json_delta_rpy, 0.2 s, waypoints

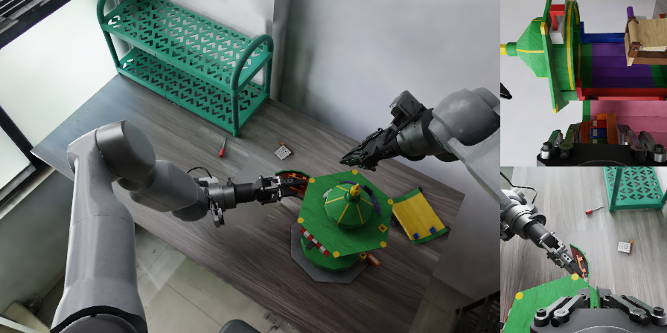R 567 134 323, 3 50 -86, 100 -6 0, 12. L 547 210 162, 65 -76 2, 3 -1 -100, 44. Camera 62 53 1073, 43 28 -86, 54 -84 0

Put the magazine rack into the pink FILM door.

{"right": {"position": {"x": -0.1, "y": 0.0, "z": -0.1}}, "left": {"position": {"x": 1.4, "y": 0.3, "z": -2.1}, "rotation": {"roll": 0.0, "pitch": 0.0, "yaw": 0.1}, "grip": 0.00}}
